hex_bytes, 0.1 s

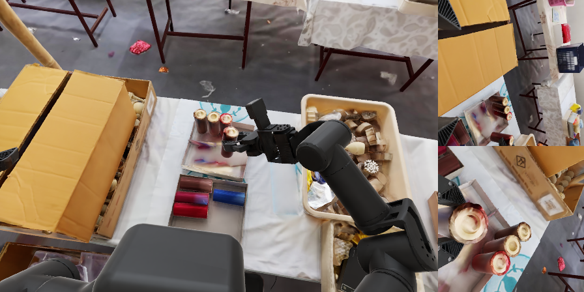R 40 752 398, -57 71 41, 73 22 64, 43. L -443 478 262, 46 58 67, 83 -1 -56, 108. Camera 923, 0 89 45, 100 0 0

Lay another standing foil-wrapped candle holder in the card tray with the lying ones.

7D47947E77EA80787FC19800800800800800800000
